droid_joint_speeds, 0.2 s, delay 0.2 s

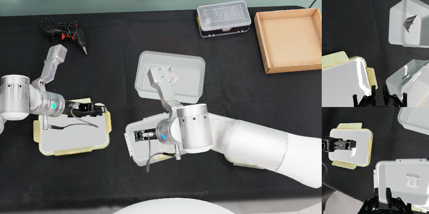R joints 69 29 -80 -102 140 25 -62, 408 47 138, 25 42 -87, 23 -90 -37, 15. L joints -75 51 90 -78 -130 51 15, 490 176 94, 18 -54 -82, -7 -84 53, 14. Camera 107 14 1055, 38 -1 -93, -4 -100 0

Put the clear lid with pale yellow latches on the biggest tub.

[-0.33, -0.55, 0.45, 0.95, -0.24, 0.43, 0.24, 0.56, 0.11, 0.55, 0.00, -0.21, 0.31, -0.24, -0.24, 0.62]
